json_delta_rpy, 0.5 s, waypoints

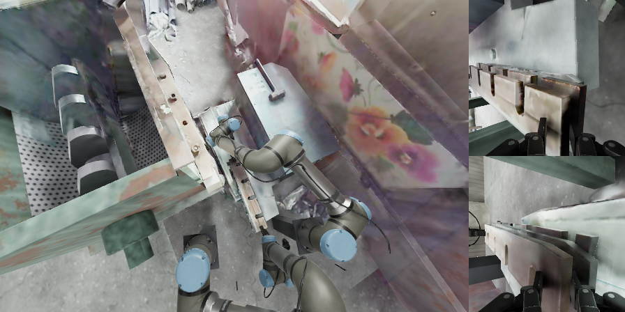R 499 41 -241, -80 -15 -57, 54 20 -82, 33. L 15 -82 -241, 70 20 -68, -66 -19 -73, 29. Camera 219 144 895, 26 -9 -96, -12 -99 6

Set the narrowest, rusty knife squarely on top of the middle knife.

{"right": {"position": {"x": 0.3, "y": -0.1, "z": 0.2}, "grip": 0.02}, "left": {"position": {"x": -2.0, "y": 0.3, "z": 2.0}, "grip": 0.00}}
